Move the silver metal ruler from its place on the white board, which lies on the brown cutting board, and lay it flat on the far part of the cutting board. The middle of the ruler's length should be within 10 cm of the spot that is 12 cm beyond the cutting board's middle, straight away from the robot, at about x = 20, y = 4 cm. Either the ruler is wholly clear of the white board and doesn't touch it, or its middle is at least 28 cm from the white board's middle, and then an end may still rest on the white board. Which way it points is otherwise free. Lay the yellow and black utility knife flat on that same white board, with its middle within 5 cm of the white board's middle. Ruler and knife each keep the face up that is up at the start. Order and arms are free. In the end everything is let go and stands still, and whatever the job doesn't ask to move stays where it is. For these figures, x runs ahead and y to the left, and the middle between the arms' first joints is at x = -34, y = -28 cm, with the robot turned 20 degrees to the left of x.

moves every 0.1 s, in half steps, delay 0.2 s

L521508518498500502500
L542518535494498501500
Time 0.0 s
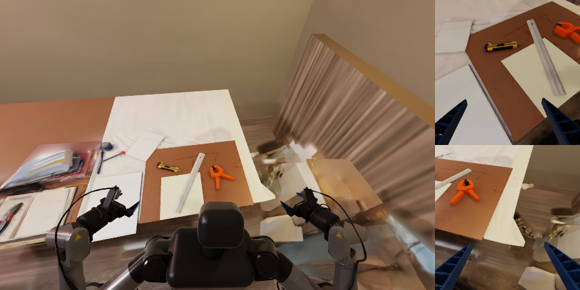C552 R598713333466559573590499543101e609709231 L395715332528559575593503462101e387711232

L571532555489498502494e485446513
L586540570489498504494e478426530
L596552574485498505492
L597554574485498505495
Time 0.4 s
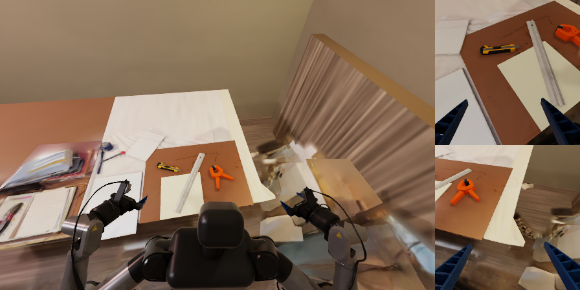C552 R598713333466559573590499543101e609709231 L405718341526562574594502465098e385705235

L600556573487500506494
L600558573487500506500
L598562572485500505494
L596564572487500506500
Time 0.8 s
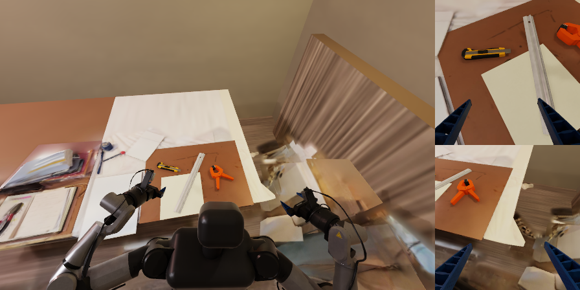C552 R598713333466559573590499543101e609709231 L424728357522569569595501468089e379688254

L592566571487500504494
L592568571487500504500
L590568571487498504494
L588568568487498504500
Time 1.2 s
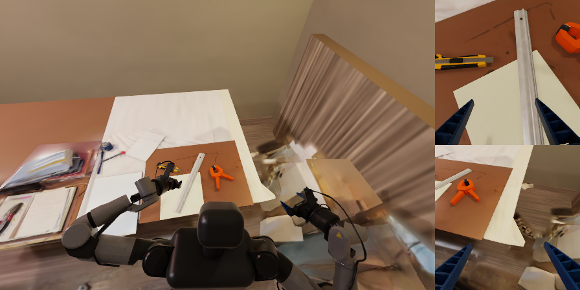C552 R598713333466559573590499543101e609709231 L444740372519575563596500470082e383676285

L570558557489500504500
L553546543493500503500
L526524521
L507510505
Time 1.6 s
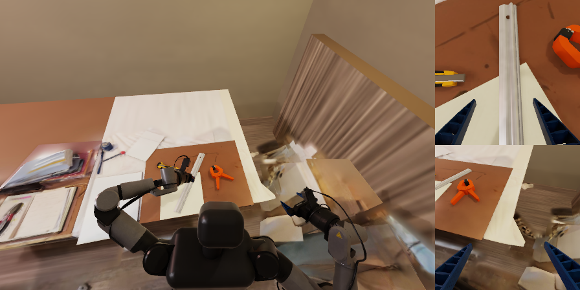C552 R598713333466559573590499543101e609709231 L460752385517580557596500471077e395673310

hold
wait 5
L500518498
L501534496
L504550493498498500490
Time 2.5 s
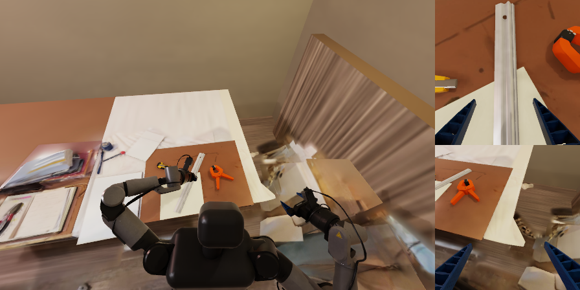C552 R598713333466559573590499543101e609709231 L461754387517580557596500472077e398676314

L504554493498498500490
L504546493496500497492
L503534495
L502518500
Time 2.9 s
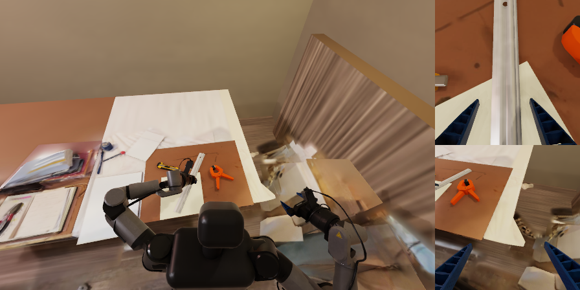C552 R598713333466559573590499543101e609709231 L461763386516581557596501472068e395689317

L502514500
L502506502502500500460
L502500500500500500460
L500498498500500500460
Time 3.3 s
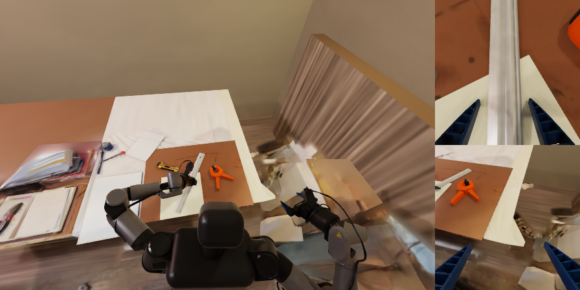C552 R598713333466559573590499543101e609709231 L462767386516581556596500472059e394693318

L500500498500500500460
L500500498500500500460
L500500498500500500460
L500488498
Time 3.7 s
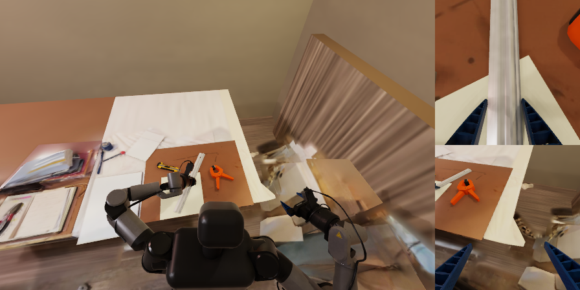C552 R598713333466559573590499543101e609709231 L462768386516581557596500472046e394694318

L500478498
L502458502
L501442504
L501426506
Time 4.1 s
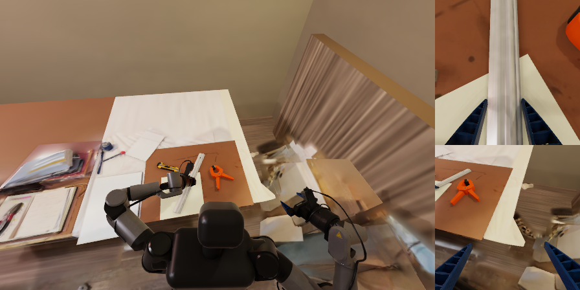C552 R598713333466559573590499543101e609709231 L462766385516582556596500472046e394693317

L501418506
L501444506e504458491
L501474506e503472495
L498494502
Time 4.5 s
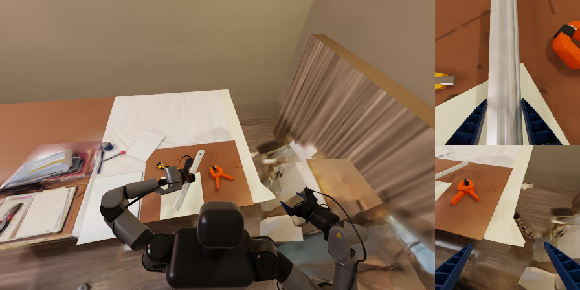C552 R598713333466559573590499543101e609709231 L462753386516581556596500472046e394687316

L500494502
L500496502
L500496502
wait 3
L508494524
L517492546500504498490
L532490578500508498490
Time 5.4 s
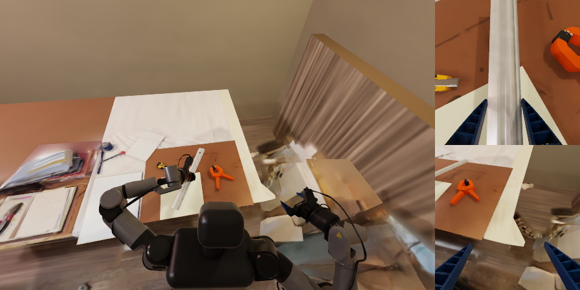C552 R598713333466559573590499543101e609709231 L462752387516581556596500472046e395685316

L539490601500510500490
L546492617500512500490e580500561
L548496619500512498490e592504559
L542520616500510500490
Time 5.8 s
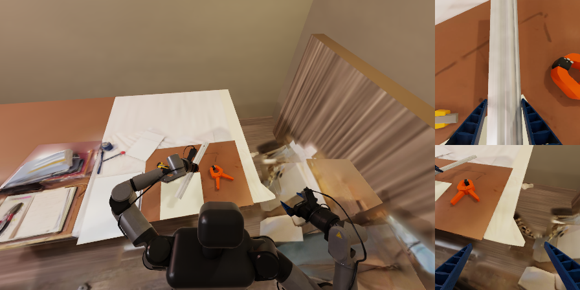C552 R598713333466559573590499543101e609709231 L468750404520581555594500465046e405687324

L542544608500508500490
L530566567
L517572536498502498490
L507562514
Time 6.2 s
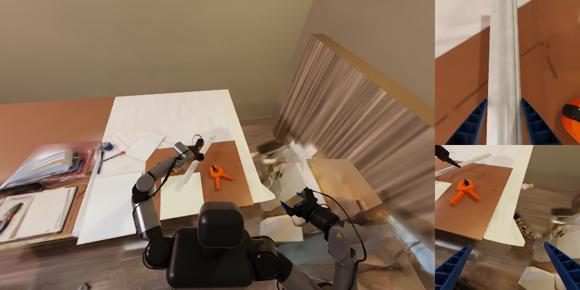C552 R598713333466559573590499543101e609709231 L476755426524581554591501458046e422692335

L505546503e511514504
L504528501e506502501
L500520498
L504508499500500500522
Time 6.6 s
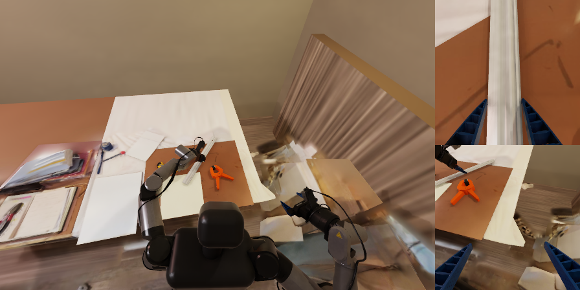C552 R598713333466559573590499543101e609709231 L477766430525581553591500458046e428698337

L504506499500500500522
L502506498500502500518
L503506496
L503506496
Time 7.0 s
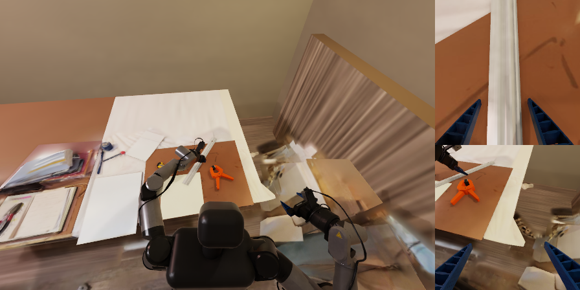C552 R598713333466559573590499543101e609709231 L477767430525581554591500458065e428698337

L503504496
L503504496
L503504496
L503504496
L503504496
L502502498
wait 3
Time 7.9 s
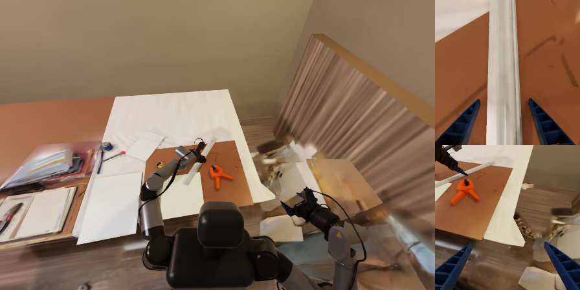C552 R598713333466559573590499543101e609709231 L477767430525581553590500457066e428698337

hold
L498472498500500498500
L495440497503500496500
L473408493518508483500
L454398485530514473500
L429432478533514466500
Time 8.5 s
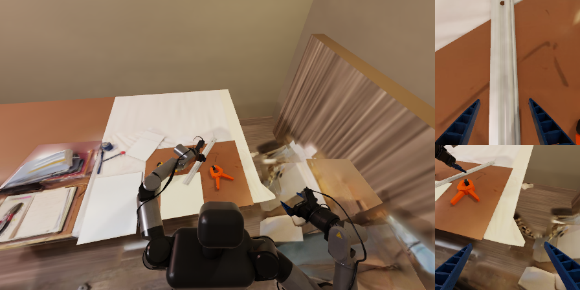C552 R598713333466559573590499543101e609709231 L477760429529578555590498456066e423696335

L432466472534516460500
L416496469531508457500
L410500470531500455500e413578412
L405506473523476468500e434524422
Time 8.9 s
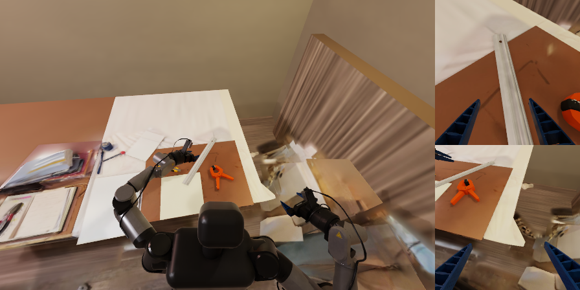C552 R598713333466559573590499543101e609709231 L466746425553552566582489443066e399697322

L400502478519454475500e450468433
L439512480506460491500
L466512485495470503500
L464498495494462509500
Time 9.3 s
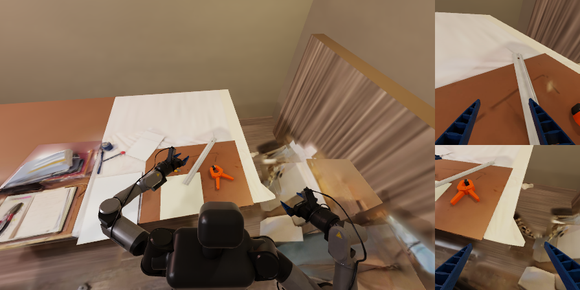C552 R598713333466559573590499543101e609709231 L448746421548530583588480457066e387699309

L458498498488450510500
L474498495484450509500
L482494498482450509500
L482498498478450508500e577442546
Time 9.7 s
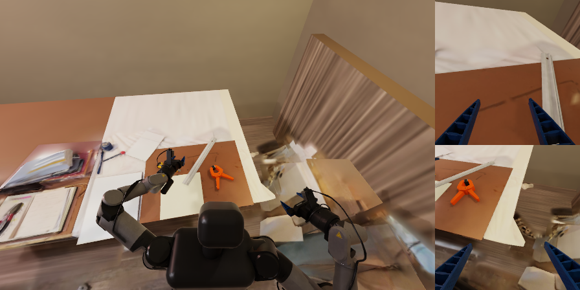C552 R598713333466559573590499543101e609709231 L440747419518537591598482488066e393684313

L484496497476452506500e581448544
L478494498479452504500
L474496497478450500500
L473500495476450497500
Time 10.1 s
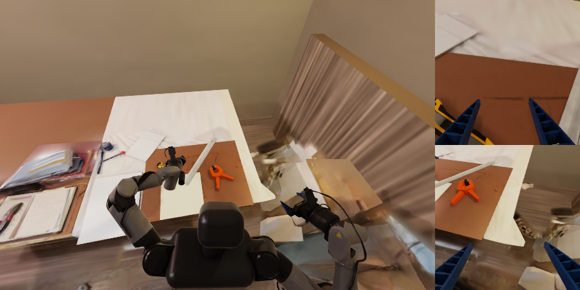C552 R598713333466559573590499543101e609709231 L435748418483553583595487527066e407674321

L473498493477452493500
L469502490478452489500
L466504487478450488500
L464508485478450486500
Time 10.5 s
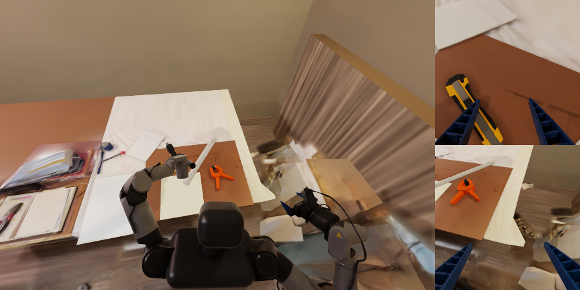C552 R598713333466559573590499543101e609709231 L429749416459567562579493561066e420672328

L463510480479452482500
L459512480480452478500
L456514475482452476500
L454516473483452474500
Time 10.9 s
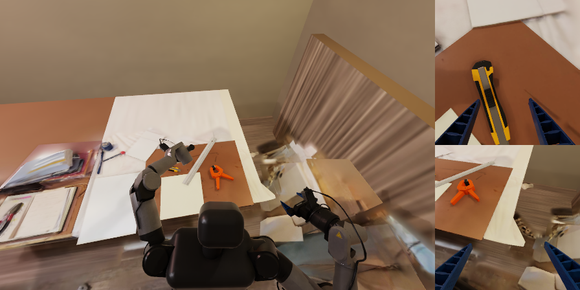C552 R598713333466559573590499543101e609709231 L422751412451581533553497585066e427677332

L473510484491472484500
L491504496499490496500
hold
hold
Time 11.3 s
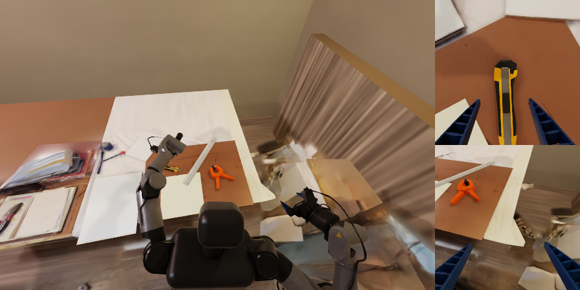C552 R598713333466559573590499543101e609709231 L415753408457589514529500596066e430684336

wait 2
L500518500500500500495
L500536502500500500495
L500550502498500500492
L498554500498500502494
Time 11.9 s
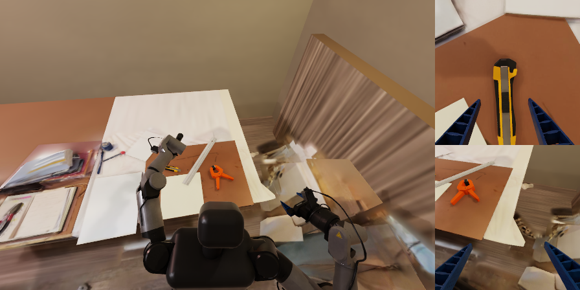C552 R598713333466559573590499543101e609709231 L415755409457589514529499596063e430685336

L496544499500500502494
L496534499
L498522500
L498516500
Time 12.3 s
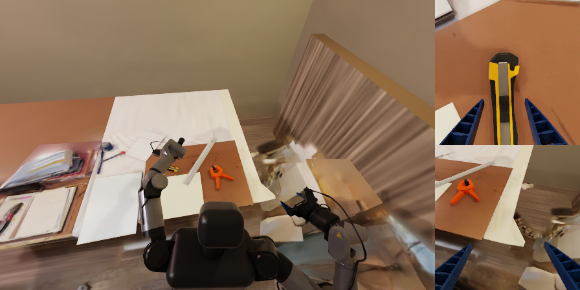C552 R598713333466559573590499543101e609709231 L415764409457589513529500596055e431689337

L498508500500500500460
L498504500500500500460e492508500
L498502502500500500460
L498502500500500498467
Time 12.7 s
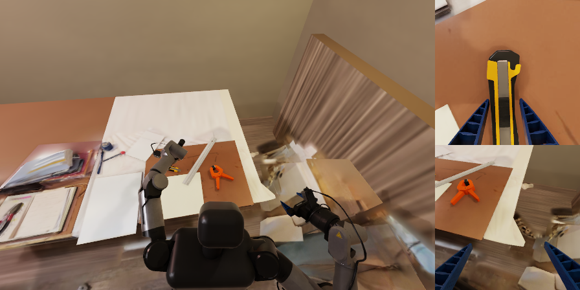C552 R598713333466559573590499543101e609709231 L415767409456589513529500596037e430690337

L498502500500500500467
L498502498500500500467
L498492498
L498482498
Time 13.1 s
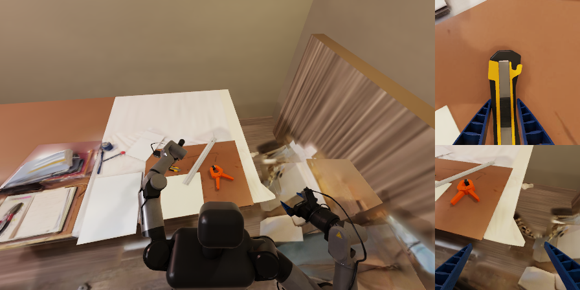C552 R598713333466559573590499543101e609709231 L415767409457589514529500596034e430691337

L498464502
L498452502
L499438504
L500430502
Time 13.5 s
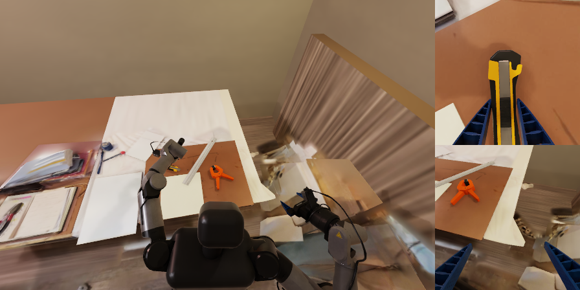C552 R598713333466559573590499543101e609709231 L415763408456589513530500596034e430689337

L500454502
L500482502
hold
hold
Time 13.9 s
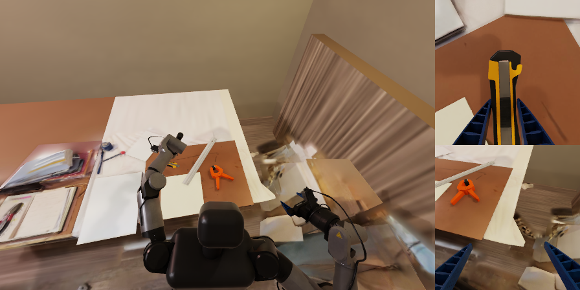C552 R598713333466559573590499543101e609709231 L415753409457589514529500596034e430685336

L512494482
L524492462
L544486433
L556482413
L568482401
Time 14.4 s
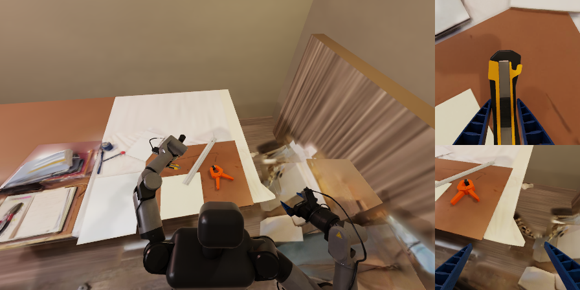C552 R598713333466559573590499543101e609709231 L420752403457589513528499596034e426680333

L571484398500506502490
L573492396500506500490
L574496394
L569518399
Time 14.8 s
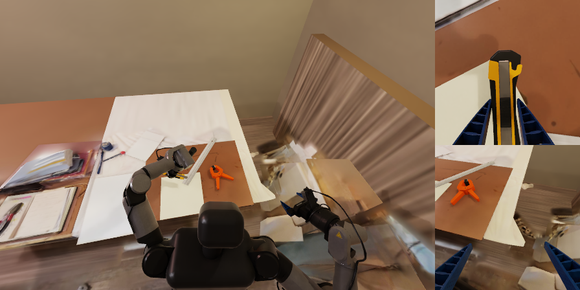C552 R598713333466559573590499543101e609709231 L433750383456589513529500596034e420671327

L567538407
L545558436
L528564461
L510554482
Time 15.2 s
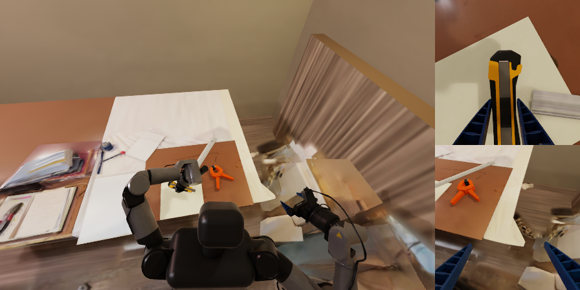C552 R598713333466559573590499543101e609709231 L447755364457589514529499596034e422668326

L504542491
L500528498
L498520498
L498510500500502500522e493518507
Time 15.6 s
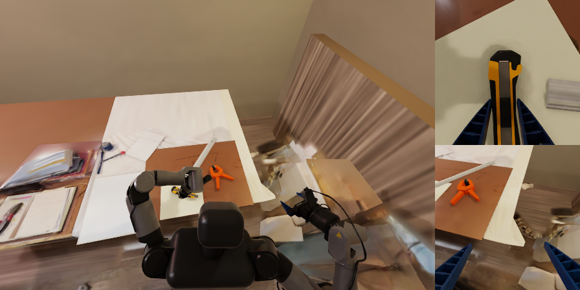C552 R598713333466559573590499543101e609709231 L449764360457589514530499595034e424671329

L498506500500502500522e493516505
L500504498498500500519
hold
hold
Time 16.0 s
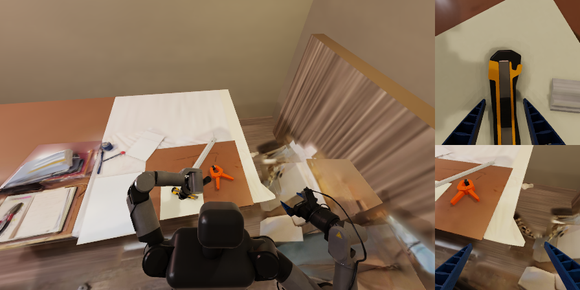C552 R598713333466559573590499543101e609709231 L449766360457589514531500595053e424673330

hold
hold
L498480500
L496460499
L478432500
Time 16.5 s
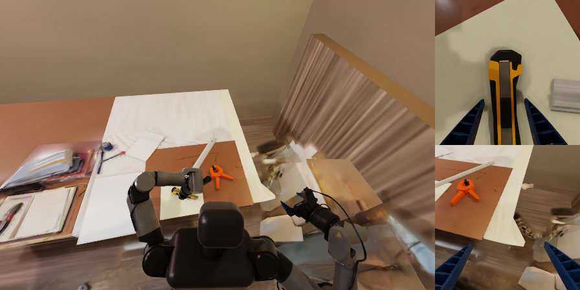C552 R598713333466559573590499543101e609709231 L449766360457589514531501595055e423673329

L460416496
L431418490
L409428486
L392446481
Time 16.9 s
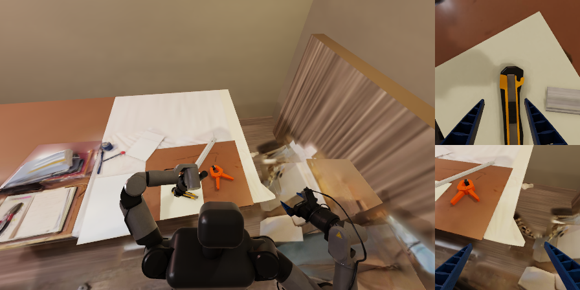C552 R598713333466559573590499543101e609709231 L443753359457589513531501595055e416668323

L388462480
L403478483e435498428
L423486487e453500440
L460494494
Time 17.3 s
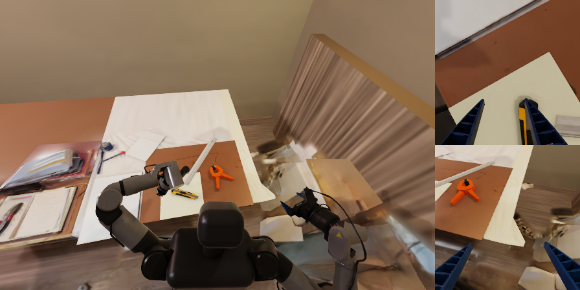C552 R598713333466559573590499543101e609709231 L422743355457589514532501595055e400666309

L486498497
hold
hold
hold
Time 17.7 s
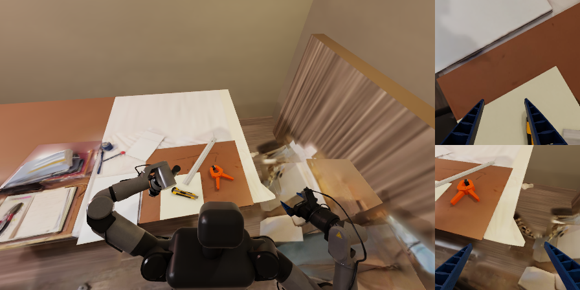C552 R598713333466559573590499543101e609709231 L415741354457589514531500595055e395666303

hold
hold
hold
hold
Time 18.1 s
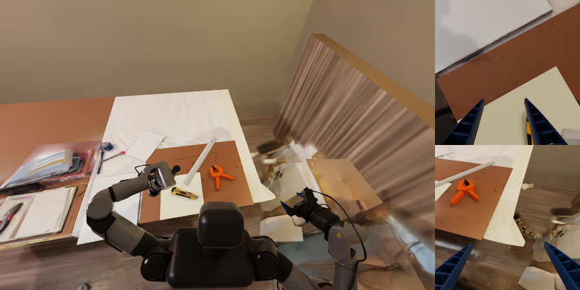C552 R598713333466559573590499543101e609709231 L415741354457589514531500595055e395666303

hold
hold
hold
hold
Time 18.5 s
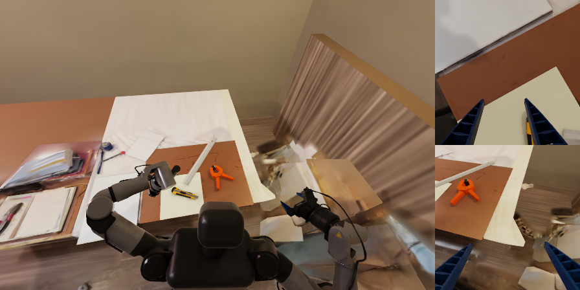C552 R598713333466559573590499543101e609709231 L415741354457589514531500595055e395666303

hold
hold
